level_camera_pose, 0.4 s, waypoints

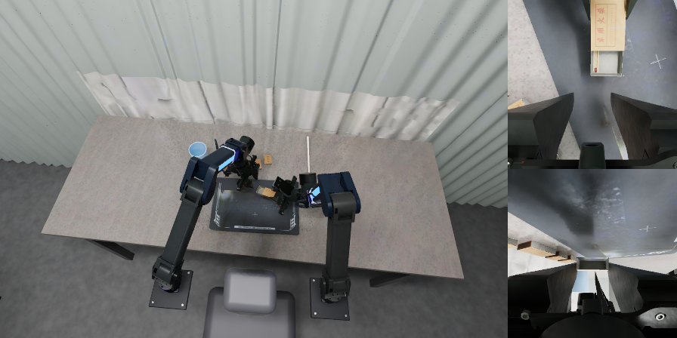R 79 1083 471, -72 61 32, -40 0 -92, 37. L -3 1081 524, 34 93 -14, -40 1 -92, 41. Camera 1161, 0 88 48, 100 0 0
R520771368428561532460500408037 L499770381534593486460501408041

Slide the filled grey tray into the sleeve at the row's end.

R520771368428561532460500408026 L500771380537591484460500408041
